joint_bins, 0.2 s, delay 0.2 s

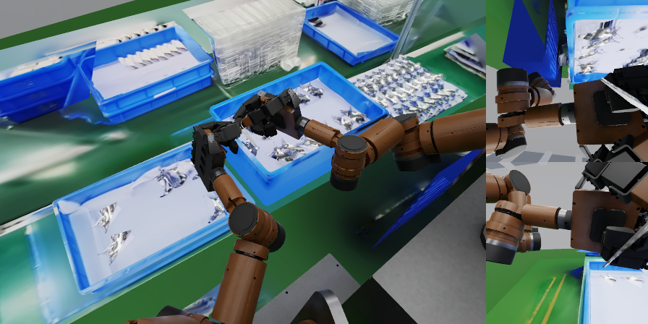R joints 141 -96 22 76 -34 -84 -20, 503 -6 369, -4 100 -4, -71 0 71, 0, tips -95 -85 136, -86 -96 132, -43 -75 96, -37 -90 42, -19 -109 34. L joints -104 -110 -62 89 -111 50 -135, 498 -2 359, -5 -100 -5, 71 0 -70, 0, tips -102 89 132, -85 96 131, -43 76 98, -37 91 42, -18 109 34. Camera -5 353 986, 50 -36 -79, -59 -81 0

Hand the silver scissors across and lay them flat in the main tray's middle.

128 128 128 128 128 128 128 0 128 127 127 128 128 126 128 128 128 128 128 128 128 128 128 128 128 128 128 128 128 128 15 131 124 133 131 127 135 118 152 156 128 128 128 128 128 128
